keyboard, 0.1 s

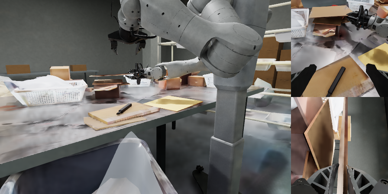R -143 97 1199, -90 8 43, -7 -100 3, 14. L -83 -36 736, -19 57 80, 97 -3 25, 82. Camera 266, 0 21 98, 100 2 0

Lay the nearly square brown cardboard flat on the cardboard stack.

R> f6 x14
